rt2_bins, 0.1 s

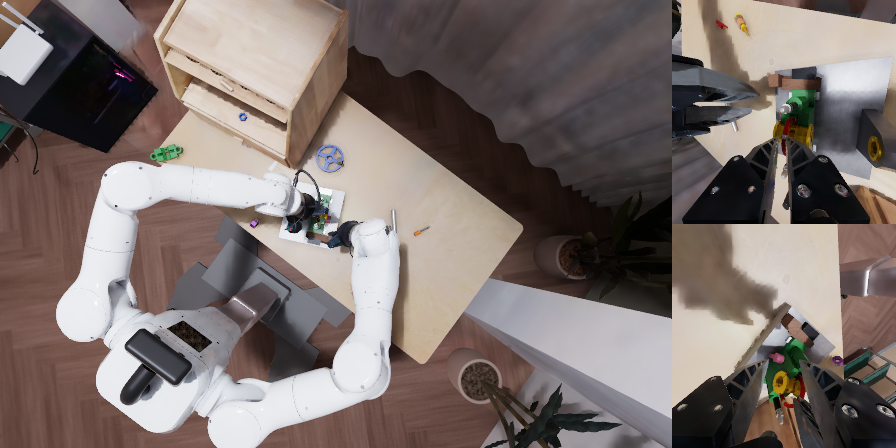R 462 -122 121, -11 40 -91, -86 43 29, 40. L 475 -42 134, 16 -37 -91, -36 84 -41, 7. Camera 429 -148 1280, 4 3 -100, 58 -81 0

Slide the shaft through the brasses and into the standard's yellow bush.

0 127 126 127 125 133 115 136 128 128 128 128 128 128 255
